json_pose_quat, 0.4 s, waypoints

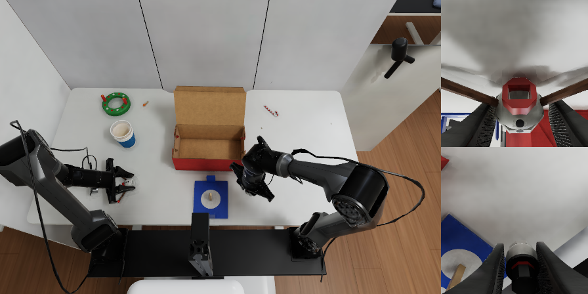R 148 -132 100, -4 -1 -100, -70 -71 3, 25. L 207 287 22, 18 -70 -69, 97 24 1, 44. Camera -143 -25 933, 48 -2 -88, -1 -100 1
{"right": {"position": [0.148, -0.132, 0.100], "rotation": [0.010, 0.925, -0.380, -0.016], "gripper": 0.025}, "left": {"position": [0.207, 0.287, 0.022], "rotation": [0.312, 0.570, 0.722, -0.239], "gripper": 0.044}}

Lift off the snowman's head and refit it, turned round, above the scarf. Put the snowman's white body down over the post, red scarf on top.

{"right": {"gripper": 0.019}, "left": {"position": [0.207, 0.285, 0.023], "rotation": [0.315, 0.568, 0.720, -0.244], "gripper": 0.042}}
